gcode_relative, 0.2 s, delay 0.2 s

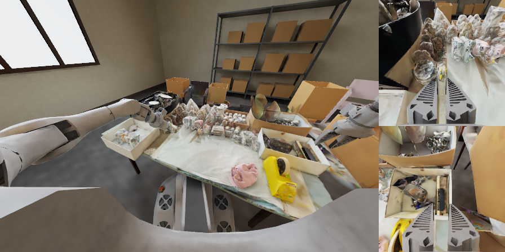R 164 -685 180, 23 -10 -97, -41 -91 0, 48. L 445 184 71, 58 -26 -77, -41 -91 0, 27. Base. Camera -234 23 587, 81 0 -58, 0 -100 -1

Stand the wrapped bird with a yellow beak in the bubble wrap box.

T1 G91 G1 X0.0 Y0.0 Z0.0 A0.0 B0.0 C0.0 S50.0
T2 G91 G1 X0.5 Y-0.2 Z0.8 A0.0 B-0.2 C-0.1 S26.4
